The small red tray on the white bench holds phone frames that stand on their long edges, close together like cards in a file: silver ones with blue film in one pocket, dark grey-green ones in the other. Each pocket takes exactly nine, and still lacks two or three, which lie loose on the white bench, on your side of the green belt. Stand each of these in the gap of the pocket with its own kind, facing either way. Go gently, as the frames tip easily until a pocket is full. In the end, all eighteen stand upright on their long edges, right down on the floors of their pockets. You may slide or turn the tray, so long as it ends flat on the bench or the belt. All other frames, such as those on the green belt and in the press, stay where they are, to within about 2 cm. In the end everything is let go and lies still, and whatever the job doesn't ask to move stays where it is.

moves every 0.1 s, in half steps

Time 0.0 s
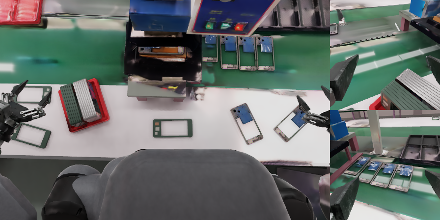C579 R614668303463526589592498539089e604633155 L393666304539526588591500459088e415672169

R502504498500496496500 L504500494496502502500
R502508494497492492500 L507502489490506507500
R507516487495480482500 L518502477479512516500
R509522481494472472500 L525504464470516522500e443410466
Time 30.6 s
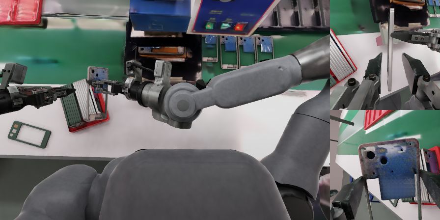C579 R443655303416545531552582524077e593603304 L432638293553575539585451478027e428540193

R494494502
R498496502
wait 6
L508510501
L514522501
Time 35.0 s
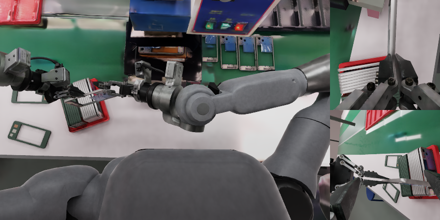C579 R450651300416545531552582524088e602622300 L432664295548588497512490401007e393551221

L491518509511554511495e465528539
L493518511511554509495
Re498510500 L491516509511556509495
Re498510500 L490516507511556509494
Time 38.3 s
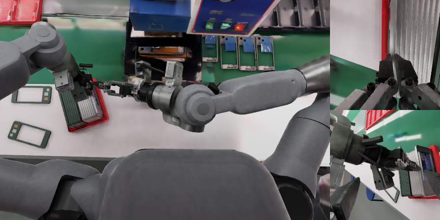C579 R450651300416545531552582524088e602623300 L426695302506598483406500466006e374580250

L500516500
L500512500e492518503
L502510500e492518501
L502508502
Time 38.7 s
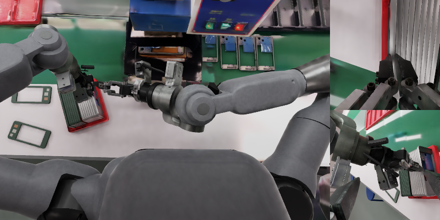C579 R450651300416545531552582524088e602623300 L427697302506598483406500466006e373582251

L502504502500500500514
L500500502500500500507
L500500502500500500505
hold
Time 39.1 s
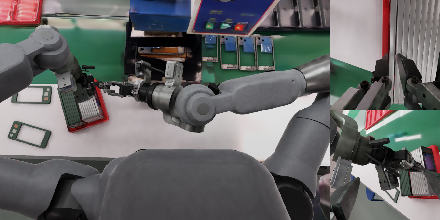C579 R450651300416545531552582524088e602623300 L427697302506598483406500466013e373582251

hold
hold
L500496502
L500492500
L500488500502500500487
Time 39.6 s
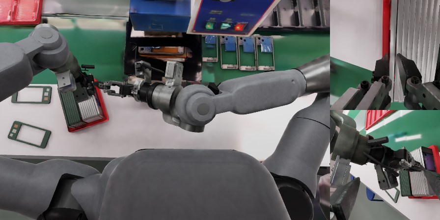C579 R450651300416545531552582524088e602623300 L427696302506598483406500466011e373582251

L500488500502500500487
L502500498500500500493
L500510498
L500516498
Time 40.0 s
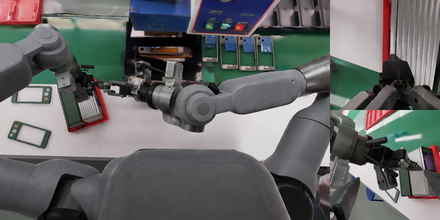C579 R450651300416545531552582524088e602623300 L427696302506598483406500466000e373582251

L500518500
L500512498e492518503
L500504500e492516499
L502484500
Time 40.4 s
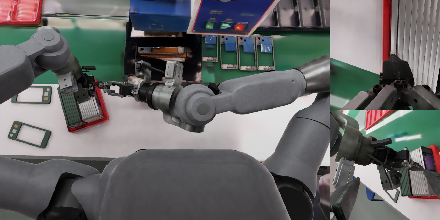C579 R450651300416545531552582524088e602623300 L427698302506598483406500466000e372584251

L500468500
L486462495500494502540
L471464484500490504540
L442474470500478506540
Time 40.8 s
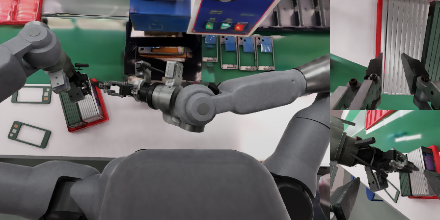C579 R450651300416545531552582524088e602623300 L422691300504598483408497461032e370585243

L419484456499468508540
L402492445501460510540e475548386
L394494444503458510538e504484385
L377500437503454514523
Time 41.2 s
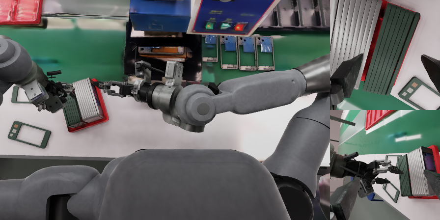C579 R450651300416545531552582524088e602623300 L402689290501599485422491438082e368588223

L369504434505452514511e555392408
L373512433505456512500e557408426
L375520433507458512500
L379532437509458509500
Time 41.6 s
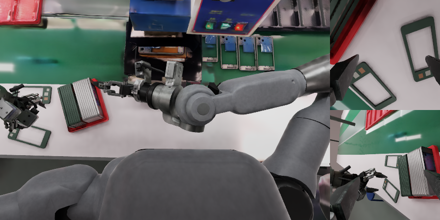C579 R450651300416545531552582524088e602623300 L376692278497600491446490416088e377572208

L379538441511458507500
L390544446512462503500
L396546450512466503500
L425540463508476501500
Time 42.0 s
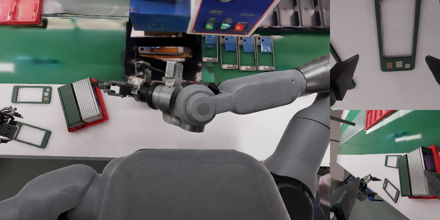C579 R450651300416545531552582524088e602623300 L355701269496600499469497405088e380571202

L448530474506484502500
L475516490504492500500
L491506493
hold
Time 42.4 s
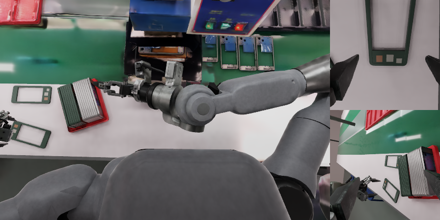C579 R450651300416545531552582524088e602623300 L350703266495600501474500403088e379572201

hold
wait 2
R498498498500500502460 L504516500
R498498498500498502460 L506528500
R494498494496496504460 L510548497
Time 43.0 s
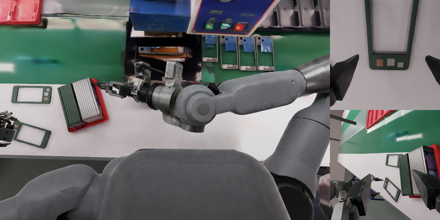C579 R449651299415544529551583525053e602624300 L350707267495600501474500403088e378574202

R490496495494494504469 L512562497
R488494495494492506481 L512556495
R486492497495492508491 L506540496
R486496497493492509500 L500522496
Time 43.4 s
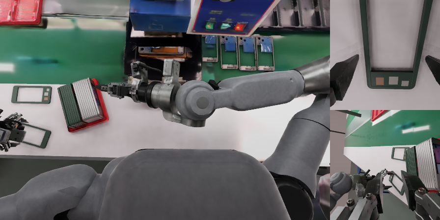C579 R446649297411541522545586525028e603626299 L352717266496600501474500404088e374578205

R486494495493492509500 L500514498
R486494495492492507500 L498506498500500502479
R486494495492492507500e502496500 L498502498500500500479
R484494497493492509500e502494500 L500500498500500500485
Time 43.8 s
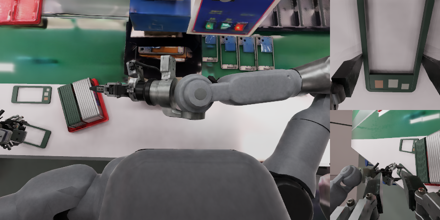C579 R443648295408536513538590523028e603628299 L352718266496600501474500404076e374579205

R486498495494490506500 L500500498500500500492
R488498495494492506500 L500490498500500500492
R486496495493492509500 L500478498500500500492
R483496493493490509500 L506458502
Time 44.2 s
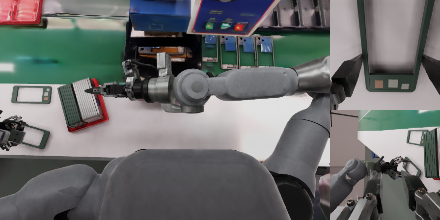C579 R440647293405531505531592522028e602629299 L352715266496600501474500403076e376577204

R484498495492492507500e494496504 L513444507500498500490
R486496495492492507500e492490507 L531434516502492498490e529458488
R485498493494490506500 L548430521504490496490e535454487
R486498495492490507500 L566416523504488496490
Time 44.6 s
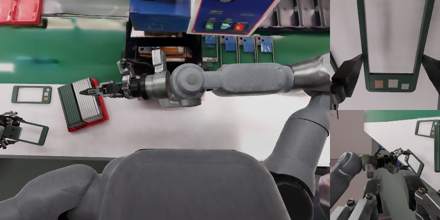C579 R437645290404526496525595519028e601629300 L360701268498600502481501402076e382569201

R483498493492490507500 L578402528506484494490
R484496495493492509500 L585396534506482494490
R484496495493492509500e489490509 L583396532506482494490
R486498495492492507500e487484509 L583398532506484494490
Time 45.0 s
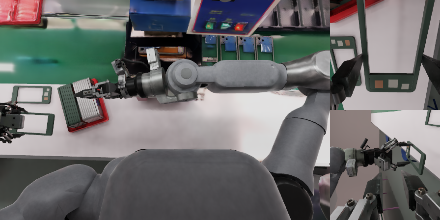C579 R434643288403519488517597516028e598630301 L377680274504600505497505400076e392560195

R488500495494492504500 L578398530506484494490
R490500497496494504500 L580396530506484494490e555464480
R492500499496496504500 L578396530506482496490e555466482
R496502500 L568410527504486498490
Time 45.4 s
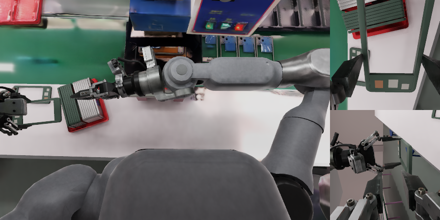C579 R432643287403516483514598514028e596630302 L394659280509599509511508401076e402554190

R498504502e496482504 L558424524504488498490
Re498476504 L537448515502492498490
R500504504 L521468508
R500502504 L508486505
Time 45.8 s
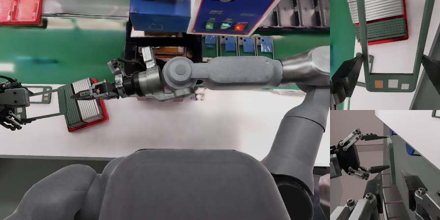C579 R432643287403516483514598514028e596628303 L401650283510599511516509402076e407551189

R498500504 L500496502
hold
hold
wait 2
R488502499
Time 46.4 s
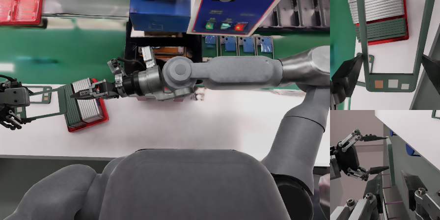C579 R431643287403516483514598513028e595628303 L401650283510599511516509402076e407551189

R478504496
R461508491
R449512492
R463510493498498498489 Le514488503
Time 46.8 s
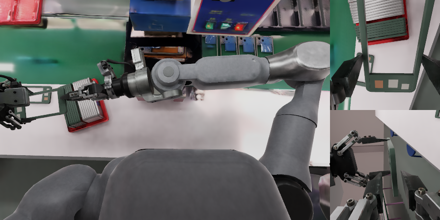C579 R424644286403516483513598513027e588629306 L401649283510599511516509402076e407551189

R484506495498498498489 Le516488505
R496504498500500500475
R500502498500500500480
R500502498500500500490
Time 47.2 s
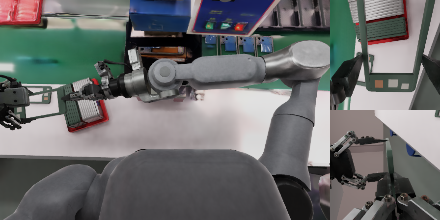C579 R422645286403516483514598513007e586629307 L401649283510599511516509402076e408550189

R500500498500500500494
R500500498500500500494
R500500498500500500494
L500500500500498500514
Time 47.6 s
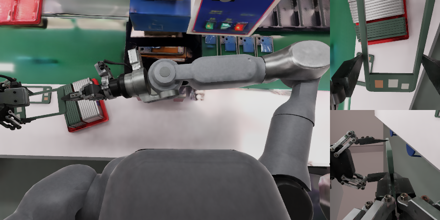C579 R422645286403516483514598513007e586629307 L401649283510599511516509402077e409550189

L500500502500498500513
L500500500500500500511
hold
hold
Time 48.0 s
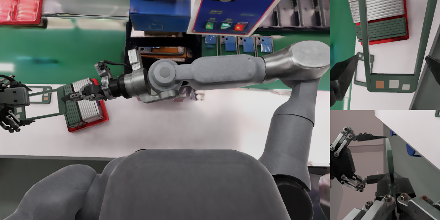C579 R422645286403516483514598513007e586629307 L401650283510599511516509402088e409550189

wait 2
L498478498
L498456496
L494432498
L494422496504498500500
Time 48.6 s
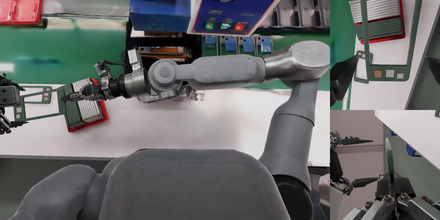C579 R422645286403516483514598513007e586629307 L401640281511599510517508402088e412549187

R500500500522496504494 L496442500506498498500e537488487
R500500500545492509494 L502470502506500496500e534486495
R502500498569488513494 L508484497503498492460
R502500498589484515494 L512482497503498490460
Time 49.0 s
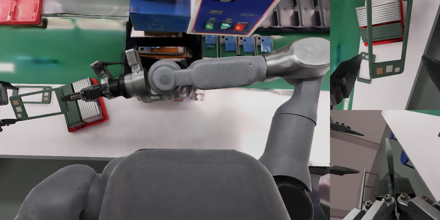C579 R422645286403515483504585553007e586625308 L402633281515598514518511402070e417548185

R500502498593484515494e491424509 L512478499505498492460e520496493
R500502500596484517494e486424507 L512480501507500491468e526492494
R502506498597482515494 L510480497505498492480
R502506500595484515494 L512480497505498492490
